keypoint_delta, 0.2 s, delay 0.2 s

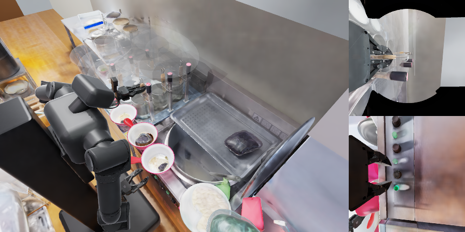R -185 1146 524, 76 -2 64, -64 -1 76, 59. L -193 812 948, 84 6 54, 54 -1 -84, 15. Camera 1078, 0 76 66, 100 0 0

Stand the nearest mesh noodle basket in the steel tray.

R500500500503500496497500503 L501485496488505518504503493
